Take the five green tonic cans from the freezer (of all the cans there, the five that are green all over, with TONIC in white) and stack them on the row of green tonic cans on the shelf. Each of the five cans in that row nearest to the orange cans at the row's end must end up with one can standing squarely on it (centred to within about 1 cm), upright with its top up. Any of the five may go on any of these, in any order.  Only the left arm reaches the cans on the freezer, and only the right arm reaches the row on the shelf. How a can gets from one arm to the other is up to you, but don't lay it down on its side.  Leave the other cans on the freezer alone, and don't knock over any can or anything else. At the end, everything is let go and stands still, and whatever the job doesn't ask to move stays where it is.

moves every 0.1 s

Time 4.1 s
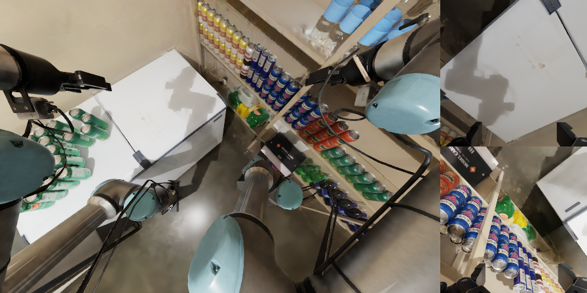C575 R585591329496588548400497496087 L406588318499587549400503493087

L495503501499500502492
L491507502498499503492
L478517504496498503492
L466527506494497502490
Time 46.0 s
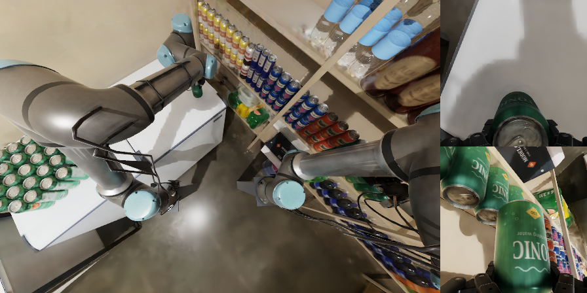C575 R681650269492553584400500490063 L466666390500600500410501545063

R543506547 L500516501
R536509541 L500516501
R524512529 L500515501
R515514519 L500514501
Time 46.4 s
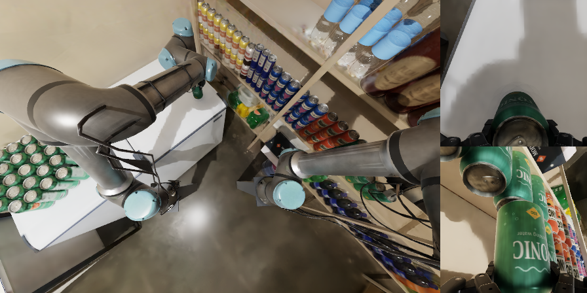C575 R690652279492553584400500490063 L466669390500600500410501545063

R508511511 L500511500
R504508506 L500508500
R501505503 L500506500
R500503502 L500504501
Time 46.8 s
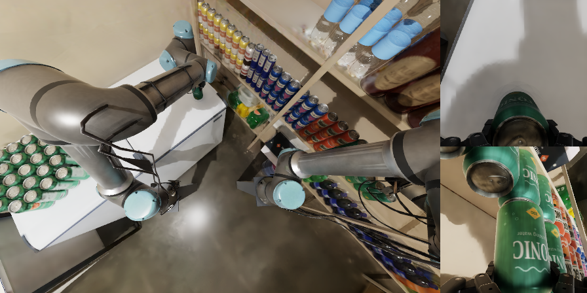C575 R692654281492553584400500490063 L465671390500600500410501545063

L500503501
L500503501
hold
hold
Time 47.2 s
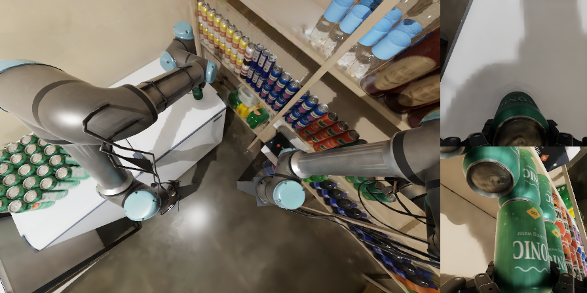C575 R692654281492553584400500490063 L465672390500600499410501545063

hold
hold
hold
R500500499500500500519 L500499500501500500517
R500500499500500500519 L500498500501500500517
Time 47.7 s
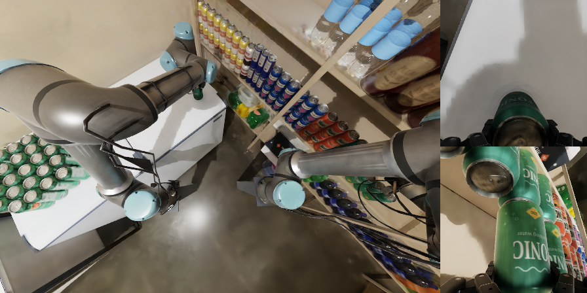C575 R692654281492553584400500490063 L465672390500600499410501544063

R500500499500500500519 L500498500501500500517
R500500499500500500519 L500499499500500500517
R500497494500500500518 L500495499500500500517
R501494489 L500493499
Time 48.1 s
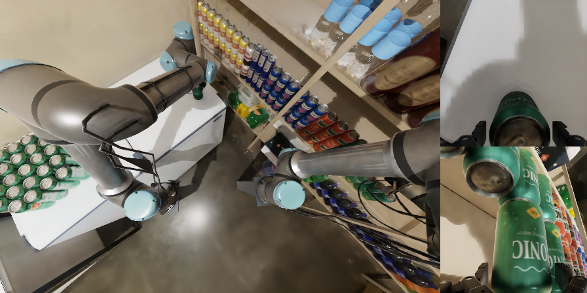C575 R692654281492553585400500490082 L465672390500600500410500544080

R502484474 L500483499
R504475460 L501474499
R501468449500498500500 L500459500
R497464441500496500500 L500447500
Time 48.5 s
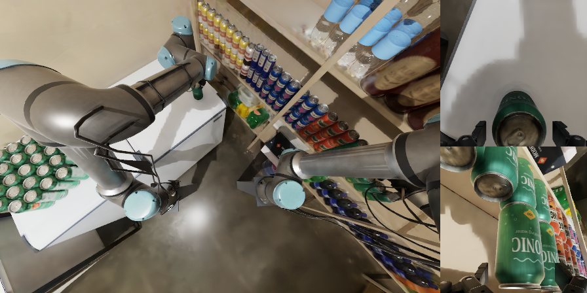C575 R692650273491553585401500490082 L465666390500600500410500544080

R478470443500487500500 L494441497
R461476447500480500500 L487437493
R436483453500469500500 L474444487
R417489457500461500500 L463452481
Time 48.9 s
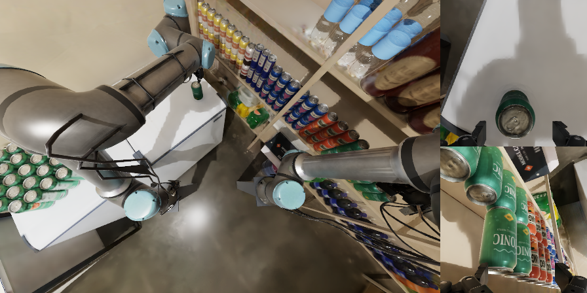C575 R684644260479553582403500475082 L463652389500600500410500544080

R404492475500460500500 L449466474
R397493491501461500500 L438479468
R398494518501469500500 L429489463
R401495541501476500500 L425495461
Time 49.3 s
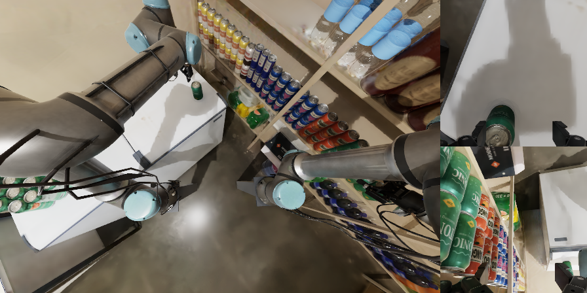C575 R661643257454553572416500446082 L449645382500600500410500544080

R407496561500483500500 L422499460
R412497574500488500500 L421500459
R415498581500491500500 L421501459
R418499585500493500500 L421502458
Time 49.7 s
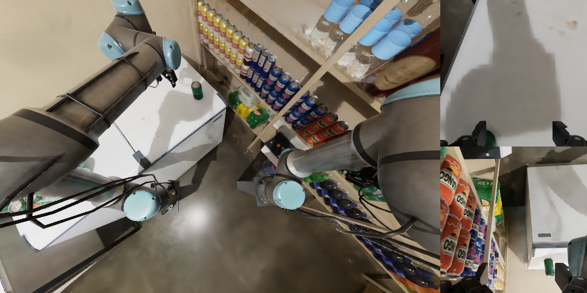C575 R640642274446553566423500437082 L430645372500600500410500544080

R419499586500494499500 L421502458
R419499587500494499500 L421502458
R419499587500494500500 L421502458
R419499588500494500500 L421501458
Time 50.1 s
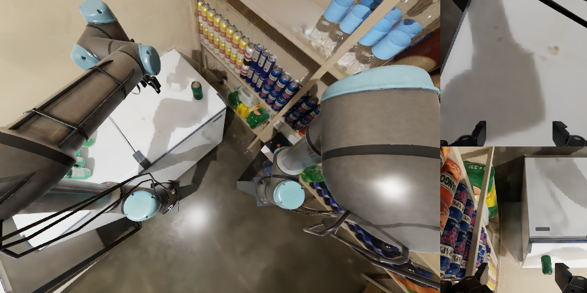C575 R621642295443553563426500433082 L411645363500600500410500544080

R418499587500495500500 L421501458
R418499586500495500500 L421501459
R416500584500495500500 L421501459
R414501583500495500500 L421502459
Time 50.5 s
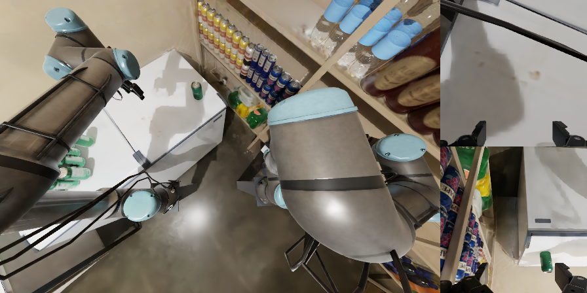C575 R602642316441553560429500430082 L392645353500600500410500544080

R411502580500494500500 L421502458
R408503577501494500500 L421502458
R405504573501494500500 L421501458
R402505570501494500500 L421501458
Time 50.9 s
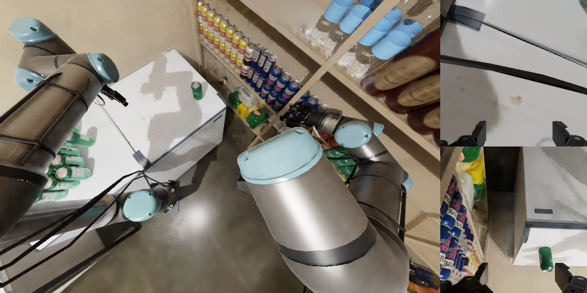C575 R581643335438554557432500427082 L373646343500600500410500544080

R401507564501495501500 L421501458
R401508560501495501500 L421501458
R400510555501495501500 L421502458
R399511551501495501500 L420502459
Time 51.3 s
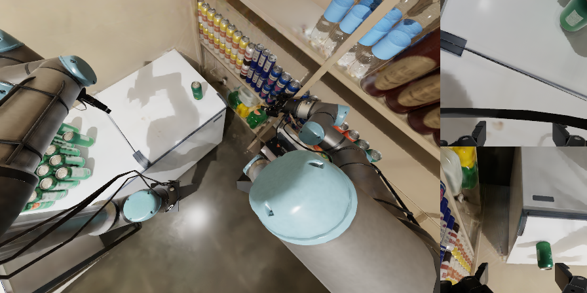C575 R558646351436554555435500424082 L354646333500600500410500544080

R396513547500495501500 L420502459
R393515545500495501500 L420502459
R390518542500496501500 L420502459
R389519541501496500500 L420503459
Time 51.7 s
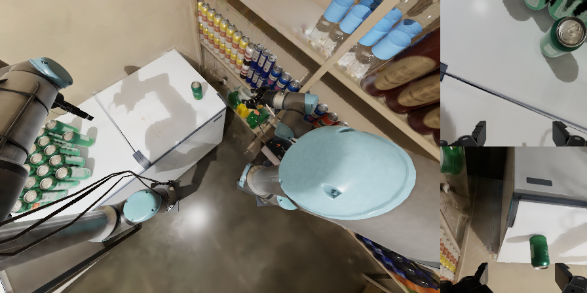C575 R534650362433554552438500421082 L335646324500600500410500544080

R388520539501496500500 L421509459
R387521538501496500500 L422515460
R388521538501496501500 L428522462
R389521538501496501500 L433528466
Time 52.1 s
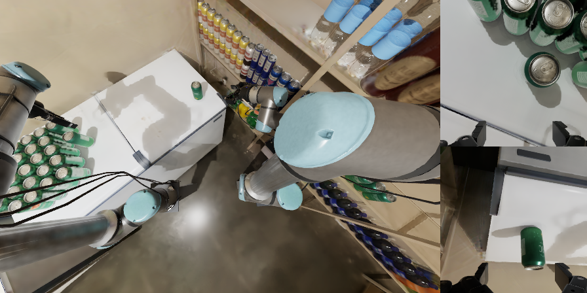C575 R507655372432553550441500419082 L316649314500600500410500544080

R398520535500496501500 L444530471
R407518531500497500500 L453530476
R427514524 L465525482
R445511518 L475521487
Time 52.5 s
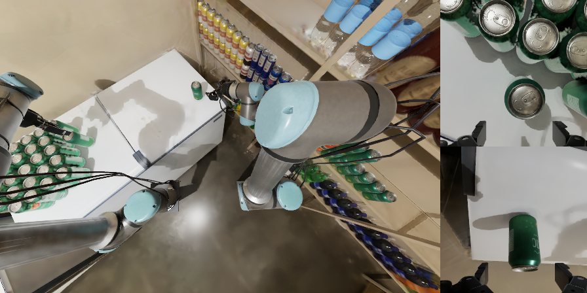C575 R485659379430553548444500417082 L305656308500600500410500544080

R465507512 L484514492
R479504507 L491509496
R489502504 L495505498
R495500503 L497503500
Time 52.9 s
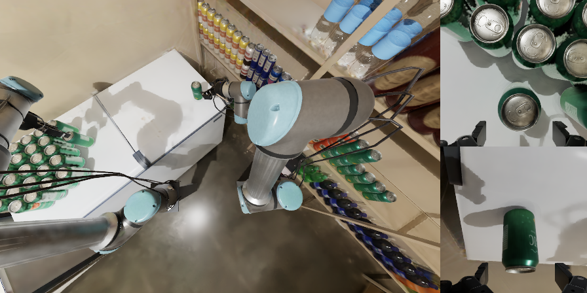C575 R478660382430553547444500417082 L302658307500600500410500544080

R498500502 L498502500
L498501500
hold
hold
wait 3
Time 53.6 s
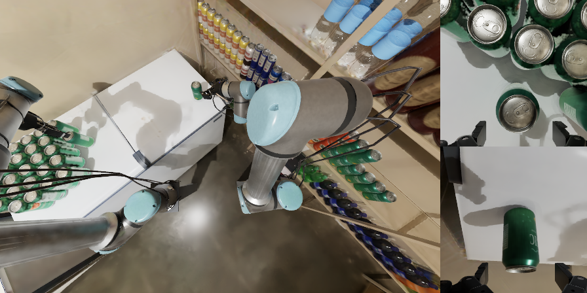C575 R478660382430553548444500417082 L301658307501600500410500544080

hold
R495503502 L500504498
R490506505 L498507496
R478514513 L496517493
R468521519 L495527491
R463525523 L496534493
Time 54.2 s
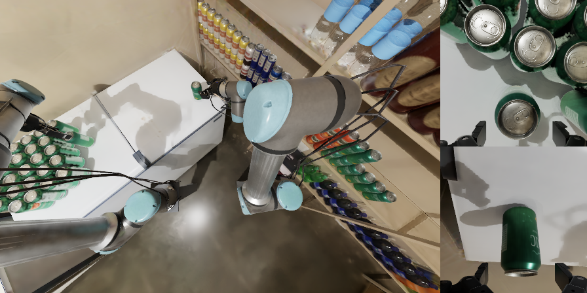C575 R474663385430553548444500417082 L300662305501600500410501544080

R460528525 L498538495
R465525522 L499534497
R469522519 L500530498
R479516513 L500521499
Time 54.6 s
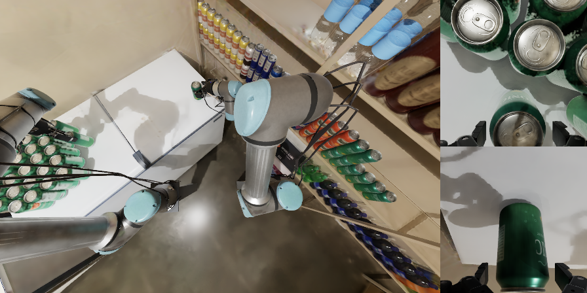C575 R465669390430553548444500417082 L300670305501600500410501544080

R486510508 L500513499
R492506504 L501508499
R496503502 L501504499
R498501501 L501503499
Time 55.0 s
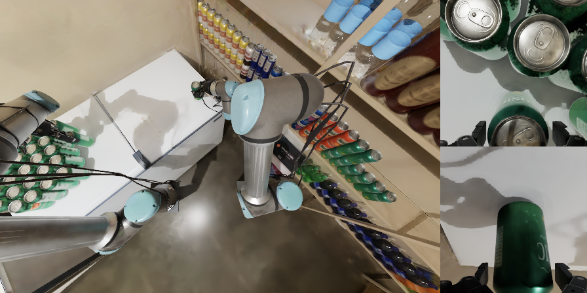C575 R463671392430553548444500417082 L300672304501600500410501544080

hold
hold
hold
hold
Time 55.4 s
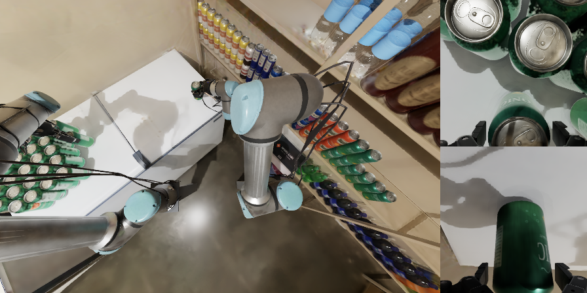C575 R462671392430553548444500417082 L300672304501600500410501544080

hold
hold
R501500500500499500460 L500499501500500500460
R501500500500499500460 L500499501500500500460
R501499500500499500460 L500499501500500500460
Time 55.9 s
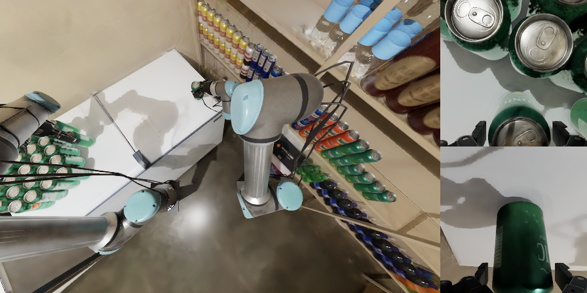C575 R463671392430553547444500417076 L300672304501600500410501544075

L500499500
R500499500500500500460 L500498500500500500460
R500498500500500500460 L499498500500500501460
R500492500500500501460 L499495501500500501460
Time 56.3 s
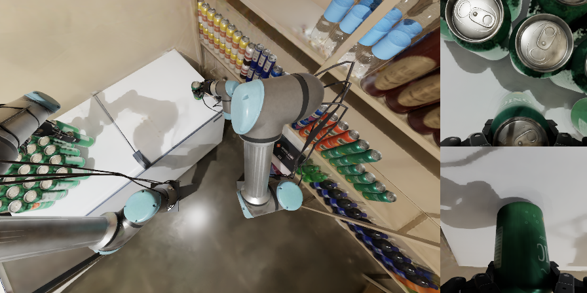C575 R463671392430554547445500417063 L300672304501600500410501544063

R500486500501500501460 L499491501500500501460
R500471500 L499480501
R501457499 L499469501
R514451494 L500459501
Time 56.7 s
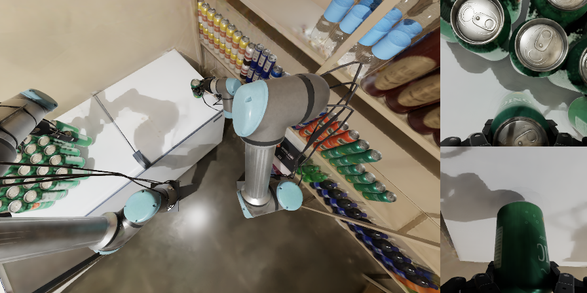C575 R463665392429553547445500417063 L300669304500600500410501544063

R526449489500501500490 L501451501
R550459480500502500490 L507447504
R570468472500503500490 L513445507
R588477465500503500490 L527452514
